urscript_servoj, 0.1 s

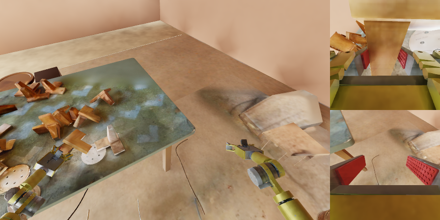R joints -102 92 -106 100 -20 -45 -158, 552 -413 105, 72 0 -69, 0 -100 1, 83. L joints -75 -79 88 -73 35 -5 -10, 548 585 76, 88 3 -47, -25 -82 -51, 47. Torso joints 402. Base. Camera 60 0 915, 69 0 -72, 0 -100 0
servoj([-1.7802, 1.5973, -1.8427, 1.7435, -0.3556, -0.7834, -2.7622]) # right
rq_move(0) # right
servoj([-1.3084, -1.3771, 1.5415, -1.2780, 0.6055, -0.0820, -0.1784]) # left
rq_move(109) # left
set_torso([0.402])
set_base([0.000, 0.000, 0.0000])

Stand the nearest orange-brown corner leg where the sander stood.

servoj([-1.1667, -1.3248, 1.5967, -1.5236, 0.6570, 0.0893, -0.2016]) # left
rq_move(244) # left
set_base([0.000, 0.000, -0.0015])
